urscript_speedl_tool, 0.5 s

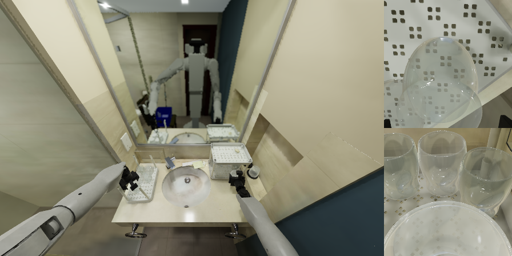R 357 877 474, 9 40 91, 99 0 -10, 71. L -465 848 389, -1 100 -1, -65 -1 -76, 75. Base. Camera 983, 0 61 79, 100 0 0

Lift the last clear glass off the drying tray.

speedl(in_tool([0.023, -0.004, 0.109, 0.00, 0.01, 0.01]), a=5) # right
rq_move(94) # right
speedl(in_tool([0.008, 0.006, 0.048, -0.02, 0.01, 0.00]), a=5) # left
rq_move(46) # left
set_base([0.000, 0.000, 0.000])
